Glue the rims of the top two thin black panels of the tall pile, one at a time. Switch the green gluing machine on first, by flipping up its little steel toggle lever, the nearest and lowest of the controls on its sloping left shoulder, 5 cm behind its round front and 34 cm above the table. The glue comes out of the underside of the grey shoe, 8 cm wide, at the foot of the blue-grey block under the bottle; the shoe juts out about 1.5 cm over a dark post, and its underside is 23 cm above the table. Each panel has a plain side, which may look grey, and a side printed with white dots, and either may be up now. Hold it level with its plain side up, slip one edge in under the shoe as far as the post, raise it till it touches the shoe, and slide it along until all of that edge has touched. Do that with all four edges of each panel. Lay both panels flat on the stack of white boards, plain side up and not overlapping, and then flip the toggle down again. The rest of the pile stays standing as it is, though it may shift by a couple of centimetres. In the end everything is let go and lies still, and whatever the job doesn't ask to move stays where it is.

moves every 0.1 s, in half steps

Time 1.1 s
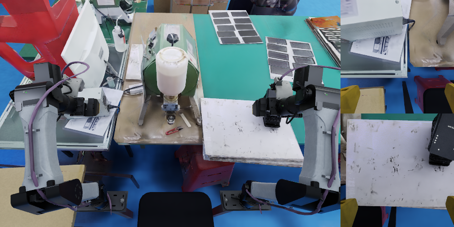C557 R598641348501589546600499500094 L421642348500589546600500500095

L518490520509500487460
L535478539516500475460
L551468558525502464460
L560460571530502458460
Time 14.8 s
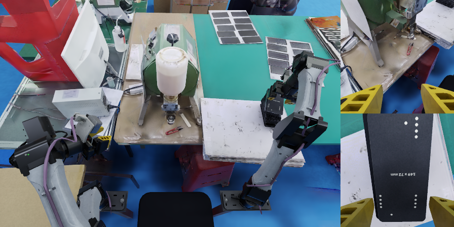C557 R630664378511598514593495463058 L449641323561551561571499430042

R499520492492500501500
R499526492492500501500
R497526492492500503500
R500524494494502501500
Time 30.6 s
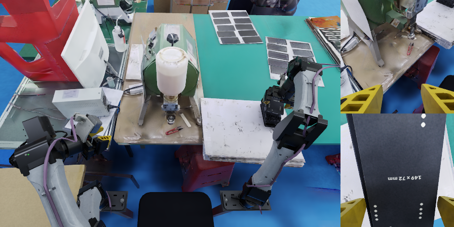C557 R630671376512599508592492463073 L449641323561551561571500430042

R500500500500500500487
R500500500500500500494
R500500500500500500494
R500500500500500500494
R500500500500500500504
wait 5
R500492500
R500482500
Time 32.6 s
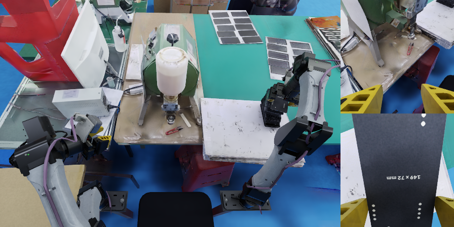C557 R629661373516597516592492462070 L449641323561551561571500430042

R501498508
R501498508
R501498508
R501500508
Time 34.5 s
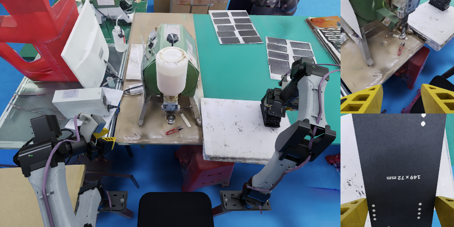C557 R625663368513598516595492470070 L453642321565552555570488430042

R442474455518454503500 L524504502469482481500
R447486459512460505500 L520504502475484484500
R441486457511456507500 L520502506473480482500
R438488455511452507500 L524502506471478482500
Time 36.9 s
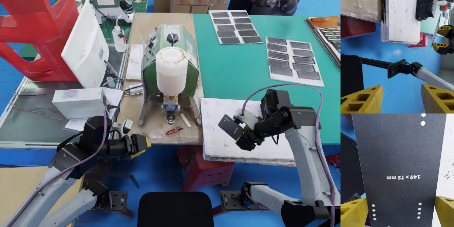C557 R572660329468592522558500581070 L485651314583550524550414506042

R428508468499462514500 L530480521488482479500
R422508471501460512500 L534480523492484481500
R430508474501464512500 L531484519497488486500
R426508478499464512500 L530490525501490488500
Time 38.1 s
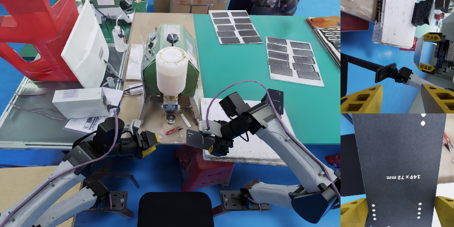C557 R540664324456590501506502600070 L493653318585546526543411517042

R427494484503462514500 L502486504506498497500
R433492486503464514500 L502490502
R431492484503464514500 L502496502
R449492486501472512500
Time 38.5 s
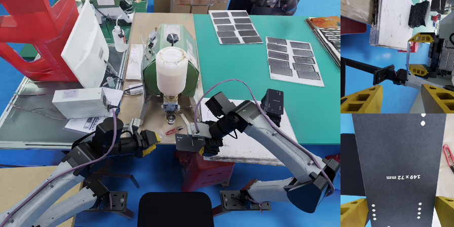C557 R531665324455589495490500600070 L493651318585544528541410515042

R459490485501476512500
R463490485499478512500
R461492483499478512500
R463492483497478510500
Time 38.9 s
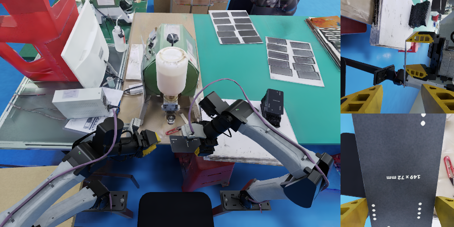C557 R526665323454588492482499598070 L493652318585544528541410515042

R469492483497480510500
R471490486497482510500
R475492484497484510500
R473492482497482510500
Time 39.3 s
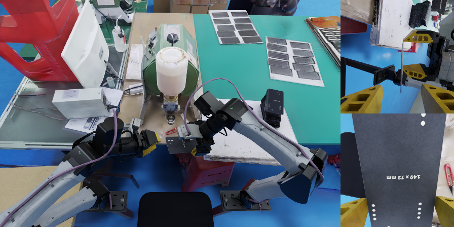C557 R523666323454588490476499597070 L493652318585544528541410515042

R477492482497484510500
R483490483497488510500
R489490485497490508500
R491490485497492508500
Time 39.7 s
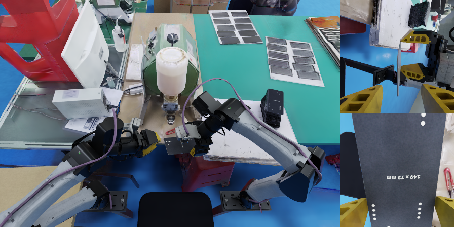C557 R521666323453588489474498596070 L493651318585544528541410515042

R491490483495492508500
R491492483495492508500
R493492485496494506500
R497494490498496504500
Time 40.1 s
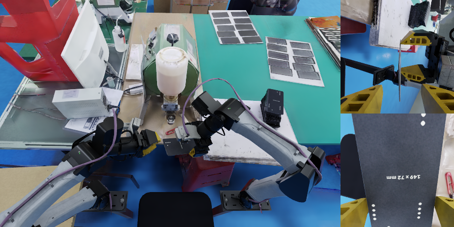C557 R520665322451586487471498596070 L493651318585544528541410515042

R499496494
R500496496
R502498496
R502498498
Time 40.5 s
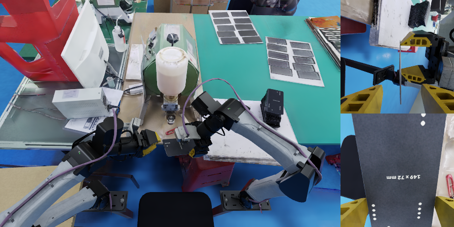C557 R520665321451586486470498595070 L493651318585544528541410515042

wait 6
L504504500
L510506503
L512508503
L513508507
L513510511
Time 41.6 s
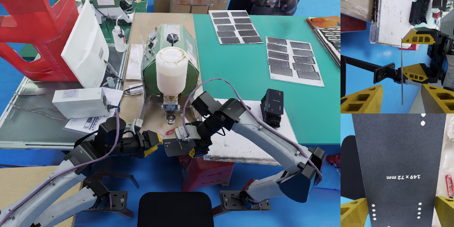C557 R520664321450586486470498595070 L495652318586545526542410515042

L513510511
L513512511
L515518511
L513520513
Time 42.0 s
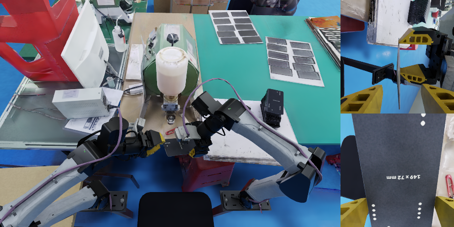C557 R520664321450586486470498595070 L497652318586544526541410514042

L513524513
L513524513498494498500
L513522511
L513522511
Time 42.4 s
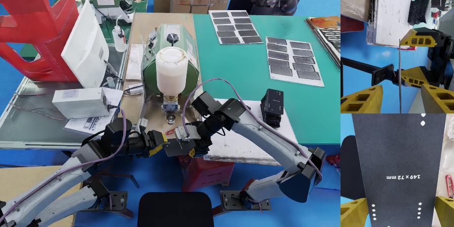C557 R520664321450586486470498595070 L499653319586543526541410514042

L513522513
L511522513
R502500500500500500490 L513524513
L513524511
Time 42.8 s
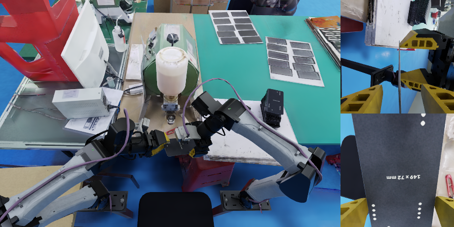C557 R520664321450586486470498595070 L501654320587543526541410514042

R502500500500500500504 L513524509
L507522509
L503518508
L499516508
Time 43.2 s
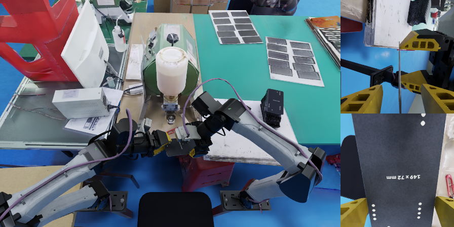C557 R520664321450586486470498595070 L502655320587543526540410514042

R500502500500500500490 L500518506
L500514504
R500502500500500500504 L500506504
hold
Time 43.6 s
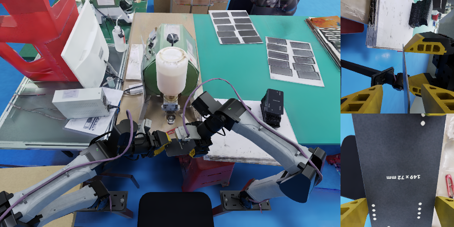C557 R520664321450586486470498595070 L502657321586543528540410515042

hold
L500502500500500500460
R502502500498500500490 L498504500500500502460
L498502500500500502481
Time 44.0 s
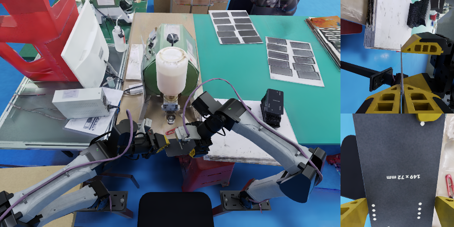C557 R520664321451586486470498595070 L503656321586542528539409514002

R500502500498500500504 L496508500
L496508500
L496506498
R498502500500500500490 L498506498
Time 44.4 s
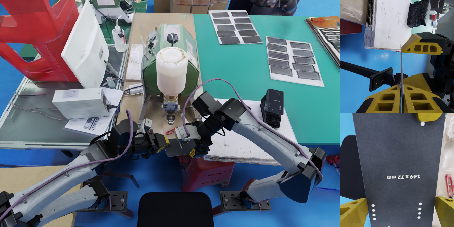C557 R520664321451586486470498595070 L503656321586542528539409514002

L498506498
R500502498498500500504 L496506500
L498508500
L498506500
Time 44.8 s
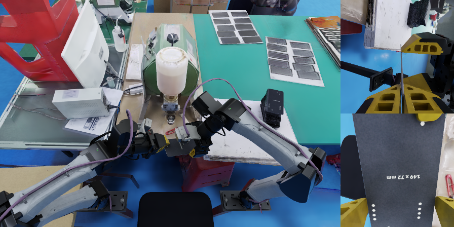C557 R520664321451586486470498595070 L503656321586542528539409514002

L498506500
R498502498500500500490 L498506500
L498508500
R500502500500500500504 L498508500
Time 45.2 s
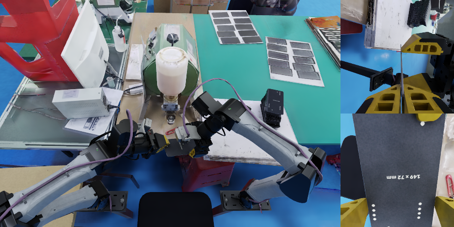C557 R520664321450586486470498595070 L503656321586542528540409514002

L498506500
L498506500
L498506500
L498506500
L498506500
L498506500
L498504500
R500500502500500500490 L498504500
L498504500
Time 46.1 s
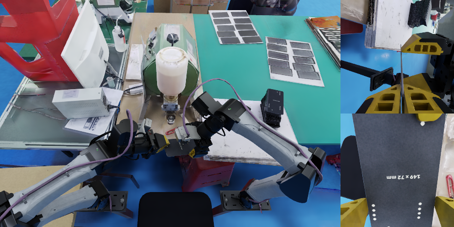C557 R520664321450586486470498595070 L503656321586542528540409515002

R500500500500500500504 L498504500
L498504500
hold
R500500502500500500519
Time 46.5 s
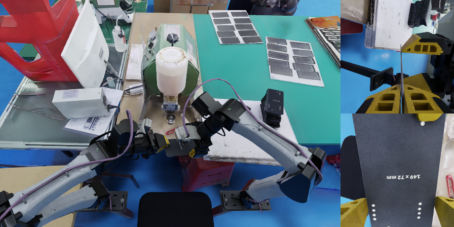C557 R520664321450586486470498595073 L502657321586544528541410515002

R500500500500500500519
R500500500500500500512 L502496500
L512470501507504487499
L516460503509504483499
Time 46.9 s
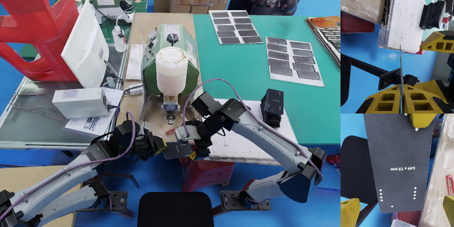C557 R520664321450586486470498595088 L500662320582551527547414520002

L516460503509504483499
L514462503509504485499
L512468501507504487499
R512480503 L508476501505502490499
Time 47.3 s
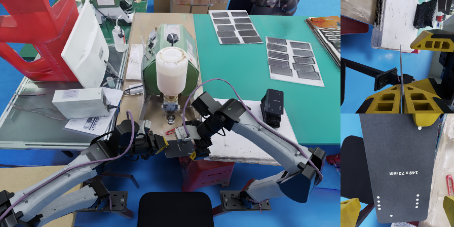C557 R520664321450586486470499595088 L502659321584546528543411516002

R524460506 L506484500503502492499
R529448510498506504500 L502492500
R529450510493512509500
R526468506485522515500 L480504502503502492499
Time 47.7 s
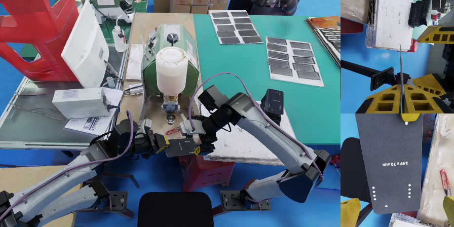C557 R524659324448585488475499597088 L502657320586542527540409515002

R522474502480530520500 L459510505505504486499
R516476501478536526500 L443514507510506481499
R512480503475540530500 L444510503512510479499
R505480510475542532500 L448506498514514477499
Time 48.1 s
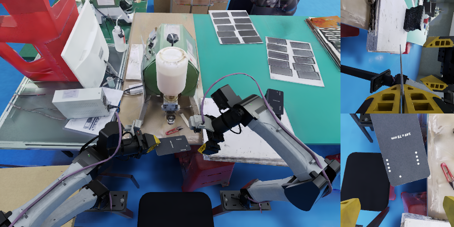C557 R529656324439578490493507599088 L493660323589533531530406513002

R503480514477544532500 L450504494516518475499
R501478516477544534500 L452502492516520475499
R501476518477544534500 L453500490516522473499
R502474522477544534500 L473496486557528495499
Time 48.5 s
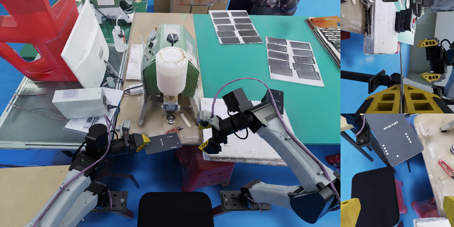C557 R531655326428569497514519597088 L483662326593520531519402507002

R502474524479544534500 L492492481597534514499
R502474522479544534468 L506488480630536529499
R504474522479544534468 L505494486644532536499
R504472524479544534483 L503500492651528541499
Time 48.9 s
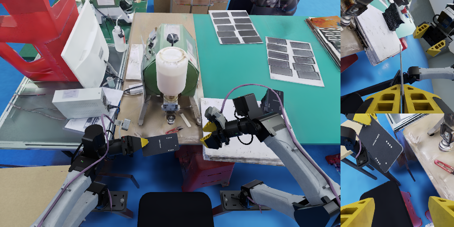C557 R534654328420559508533532589057 L482660324595515526526417450002

R506472529479544534500 L500504496653526541499
R506472529479544534500 L500504498655526541499
R508470529481544535500 L500504498657524543499
R509470531481544535500 L500504498657524543499
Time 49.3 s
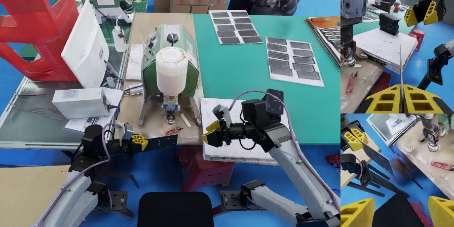C557 R536653330416550521546547575056 L483660323596515525528479406002

R509468531481546535500 L500506498657524543499
R511468533481546535500 L500506500655524543499
R513470533481548533500 L500506500655522543499
R517470538483550531500 L500506500655522541499
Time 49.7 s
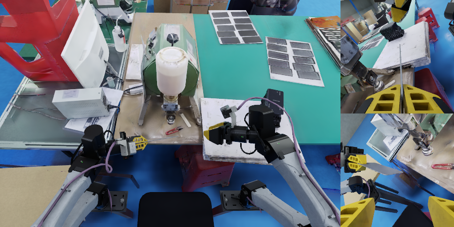C557 R538651331415541533553562558056 L483659323596514525514555417002

R519472540483550531500 L500508500653522541499
R521472542483552531500 L500508500653522543499
R521472542483552531500 L500512498653522543499
R523470540483552531500 L500512498610516533499
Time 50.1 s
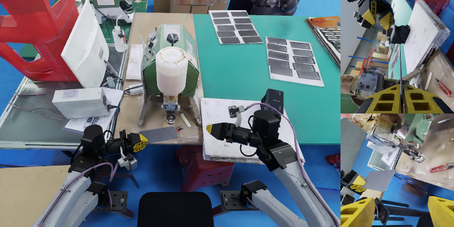C557 R541649334420536549556574537056 L482659323596513526493597477002

R523470538485552531500 L500514498564510521499
R523470536485552531500 L500518504531506509499
R523472536485554531500 L501520510514504499499
R525472538483554531500 L501522514507506493499
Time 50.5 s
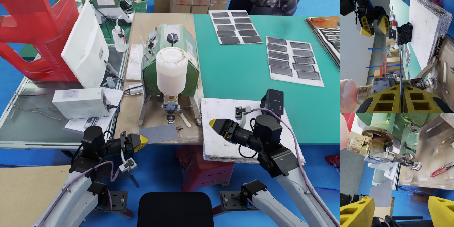C557 R543648337428533561552584516056 L483659324596511525488599501002

R529472539483556531500 L501518516503506490499
R531472539485556531500 L498512520503504488499
R531468537487556533500 L499506518505504486499
R533466537487556533500 L499504516503504486499
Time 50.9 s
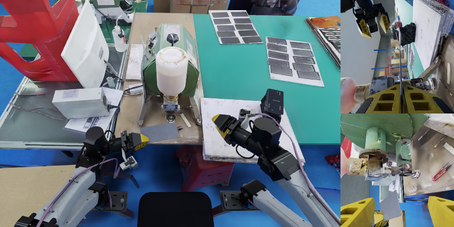C557 R546647339440534572544590495056 L483662327597505523494600504002

R535462535487558533500 L499502516503504488499
R535458533489558533500 L499498516503504488499
R535456533487558533500 L499500516503504490499
R530464529494546526500 L497500516501506490499
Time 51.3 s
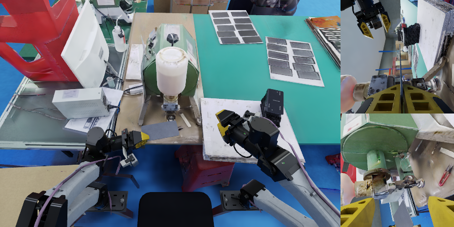C557 R549645342453534581529593478056 L483663329598500520499600505002

R524470522499534518500 L497502518501506490499
R519476516503522510500 L496502522499506492499
R513474513505514508500 L496500520499506494499
R509472511507510507500 L495494518500504496499
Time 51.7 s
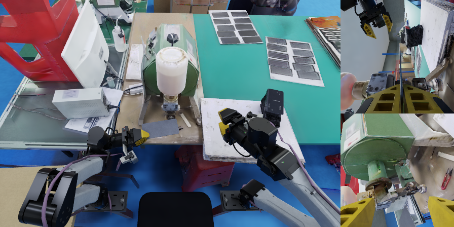C557 R551645343459535584524593472056 L483664332599496516503600506002

R507472511507508507500 L497492516
R505472508508506505500 L496492520498502498499
R503478506508504505500 L496494524496504500499
R501484506506502502500 L496498530492504499499
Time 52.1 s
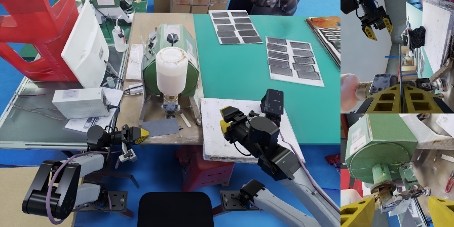C557 R552643344461533586521594474056 L483663333599495513504600509002

R500492504 L496498526492502499499
R498494502 L499502518492500499499
L497504514492500501499
L497504514490498501499
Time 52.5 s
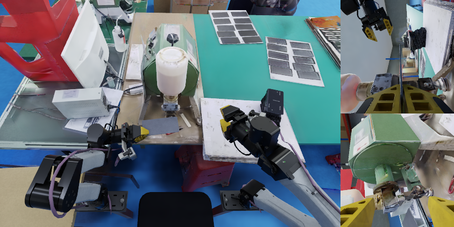C557 R552642344461532587521595475056 L483662334599495511504599510002

L497506516490498501499
L497506516490496501499
L499506514490496501499
L499508510492498499499
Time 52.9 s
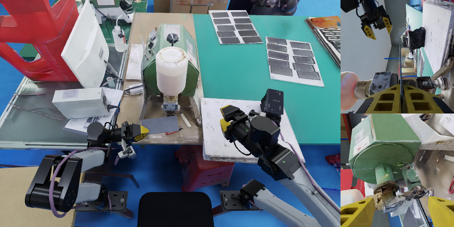C557 R552642344461531587521595475056 L483662336599496512504600507002

L500506506
L500502504
L500496502
L500494500
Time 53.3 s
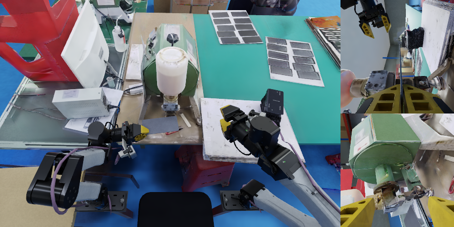C557 R552642344461531587521595475056 L483663336599496512504600505002

L500494500
hold
hold
hold
